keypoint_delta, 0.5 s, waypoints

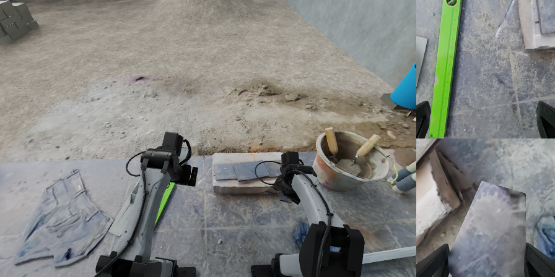R 329 747 331, 26 95 15, 72 -9 -69, 67. L -119 614 337, 5 95 32, 99 0 -15, 98. Camera 868, -1 75 66, 100 2 0

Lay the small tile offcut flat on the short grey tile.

R400483588539492481479500538 L500500500
